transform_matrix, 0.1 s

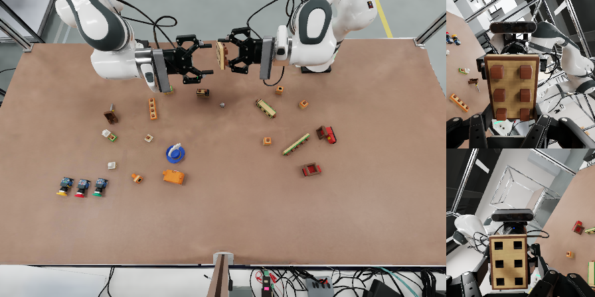R 342 -21 418, -11 99 -5, 48 1 -88, 78. L 294 5 402, -9 -99 -6, -48 -1 88, 64. Camera 826 28 928, -33 -2 -94, 0 100 -2
right matrix: 0.870 0.480 -0.112 0.342 0.122 0.010 0.992 -0.021 0.477 -0.877 -0.050 0.418; gripper: 0.078
left matrix: 0.875 -0.476 -0.092 0.294 -0.109 -0.010 -0.994 0.005 0.472 0.879 -0.060 0.402; gripper: 0.064

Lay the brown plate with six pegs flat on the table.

right matrix: 0.863 0.487 -0.132 0.331 0.146 0.010 0.989 -0.044 0.483 -0.873 -0.062 0.423; gripper: 0.077
left matrix: 0.874 -0.477 -0.091 0.294 -0.109 -0.010 -0.994 0.005 0.473 0.879 -0.061 0.402; gripper: 0.023
